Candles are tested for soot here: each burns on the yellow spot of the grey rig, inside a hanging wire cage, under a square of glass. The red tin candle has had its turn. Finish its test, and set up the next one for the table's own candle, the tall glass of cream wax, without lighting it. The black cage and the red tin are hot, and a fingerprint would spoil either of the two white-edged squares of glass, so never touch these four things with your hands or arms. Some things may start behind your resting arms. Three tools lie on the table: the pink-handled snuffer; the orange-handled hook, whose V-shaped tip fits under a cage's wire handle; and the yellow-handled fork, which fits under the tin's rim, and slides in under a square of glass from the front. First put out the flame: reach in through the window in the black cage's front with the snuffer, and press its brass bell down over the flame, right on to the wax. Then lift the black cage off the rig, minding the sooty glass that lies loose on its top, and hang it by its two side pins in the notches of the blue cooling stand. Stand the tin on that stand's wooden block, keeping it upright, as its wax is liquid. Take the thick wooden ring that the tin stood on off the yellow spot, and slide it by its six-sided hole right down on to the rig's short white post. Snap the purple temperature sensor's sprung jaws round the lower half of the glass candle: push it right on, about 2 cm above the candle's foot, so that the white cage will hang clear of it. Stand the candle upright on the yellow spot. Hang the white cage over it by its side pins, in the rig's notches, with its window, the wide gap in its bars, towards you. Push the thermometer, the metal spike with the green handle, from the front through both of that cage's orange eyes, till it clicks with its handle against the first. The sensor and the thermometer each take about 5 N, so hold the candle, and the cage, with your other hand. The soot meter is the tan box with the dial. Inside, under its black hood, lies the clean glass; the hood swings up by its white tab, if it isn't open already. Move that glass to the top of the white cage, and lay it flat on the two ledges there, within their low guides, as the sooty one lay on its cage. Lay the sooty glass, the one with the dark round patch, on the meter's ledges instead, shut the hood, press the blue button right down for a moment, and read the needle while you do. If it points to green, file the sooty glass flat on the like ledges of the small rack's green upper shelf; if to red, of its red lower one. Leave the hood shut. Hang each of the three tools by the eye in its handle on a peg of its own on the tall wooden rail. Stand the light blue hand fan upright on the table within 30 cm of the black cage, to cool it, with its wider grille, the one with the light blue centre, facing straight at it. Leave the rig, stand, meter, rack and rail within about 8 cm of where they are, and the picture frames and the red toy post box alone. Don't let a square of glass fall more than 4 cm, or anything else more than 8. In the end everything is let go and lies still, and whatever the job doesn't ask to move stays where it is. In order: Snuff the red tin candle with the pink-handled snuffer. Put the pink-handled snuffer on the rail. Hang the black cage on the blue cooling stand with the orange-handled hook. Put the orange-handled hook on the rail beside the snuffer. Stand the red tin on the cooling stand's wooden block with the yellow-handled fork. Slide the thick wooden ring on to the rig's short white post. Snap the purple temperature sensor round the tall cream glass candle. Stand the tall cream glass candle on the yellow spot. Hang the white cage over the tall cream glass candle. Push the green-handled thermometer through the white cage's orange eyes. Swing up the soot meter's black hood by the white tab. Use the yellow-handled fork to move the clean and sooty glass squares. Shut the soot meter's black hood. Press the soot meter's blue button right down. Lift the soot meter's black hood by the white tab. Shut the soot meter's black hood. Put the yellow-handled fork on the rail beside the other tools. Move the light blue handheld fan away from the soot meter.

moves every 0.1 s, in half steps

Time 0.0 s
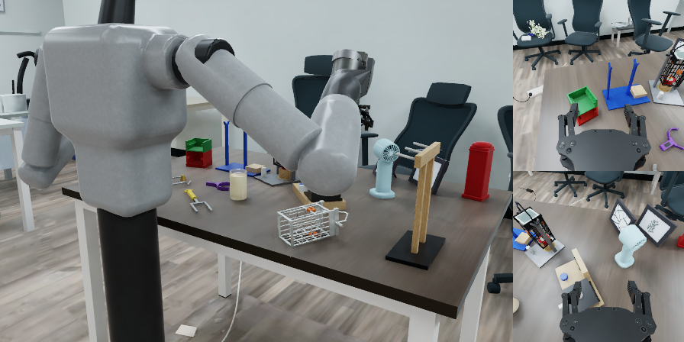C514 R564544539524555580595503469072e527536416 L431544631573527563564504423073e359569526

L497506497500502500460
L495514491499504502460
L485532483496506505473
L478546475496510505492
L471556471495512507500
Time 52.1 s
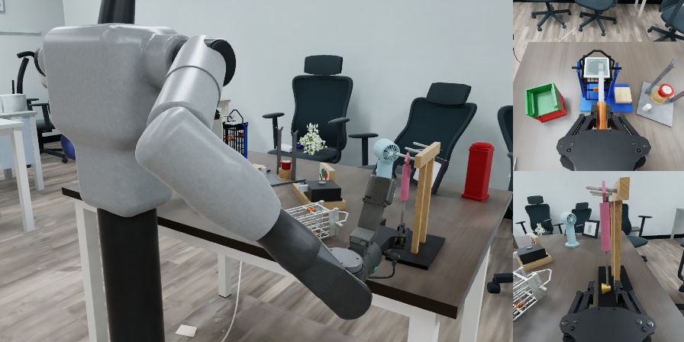C514 R570579455554500584584504446032e479525386 L467550627553552567578499438014e352512583

L501492466494506498490
L508490475496506498490
L514488478494508498490
L517488481495508496490
L512490488497504497490
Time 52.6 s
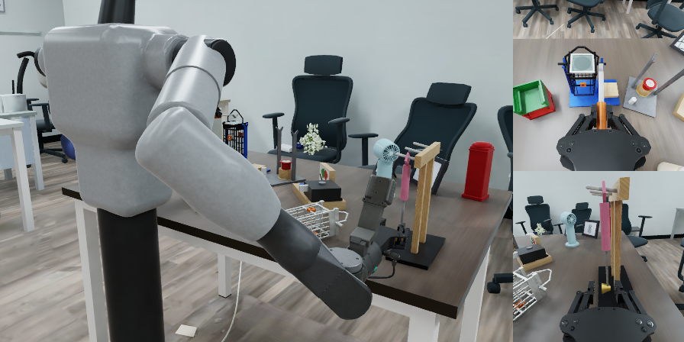C514 R570579455554500584584504446032e479525386 L469548621558554561575495434014e351511582

L510494487496504498490
L508494490
L508494490
L511494489498504499490
L512492488496506498490
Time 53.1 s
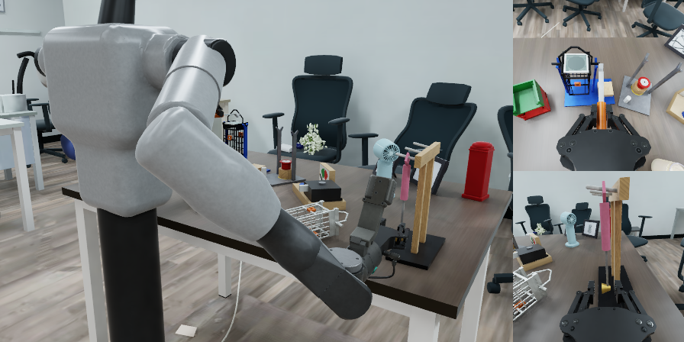C514 R570579455554500584584504446032e479525386 L471547619560555558573493432014e351511582

L510494491
L505496498e503508499
hold
hold
hold
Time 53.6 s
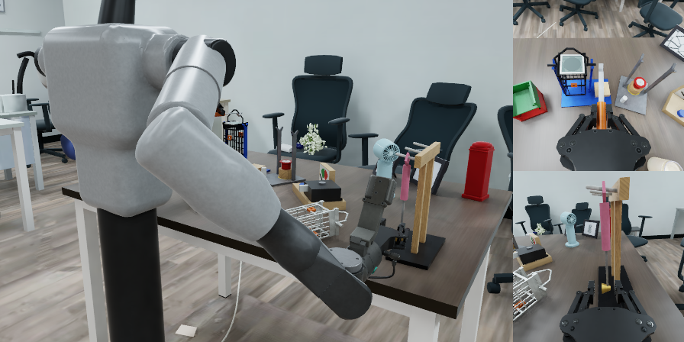C514 R570579455554500584584504446032e479525386 L472546618561555557572492431014e353512583

hold
L512500498498504499490e506502502
L545494491493512497490e526506511
L589484479488522493490e554512521
L628470463481532488490e580516527
L654456443474540485490e601516527
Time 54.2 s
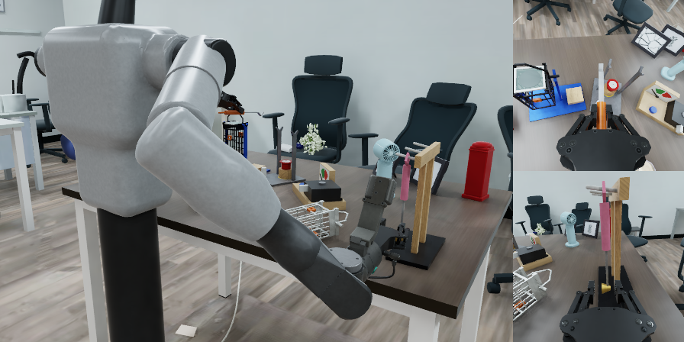C514 R570579455554500584584504446032e479525386 L493543611574557537556479420014e365515587

L664440419469546481490e617514521
L662426394464550478490e627512512
L648416376458552480490e630508500
L626408364456550481490e628504491
L600406366458546482490e614500483
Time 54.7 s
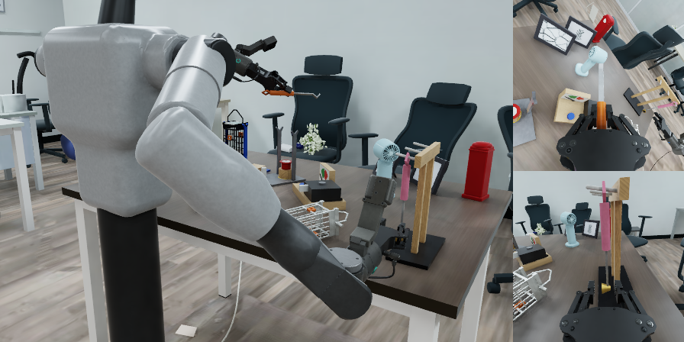C514 R570579455554500584584504446032e479525386 L530524579587545479510443419014e395517588

L573414379461540484490e595498479
L548430407469530487490e571498480
L527456446482518492490e543498486
L510482480493506497490e518498494
L503494497
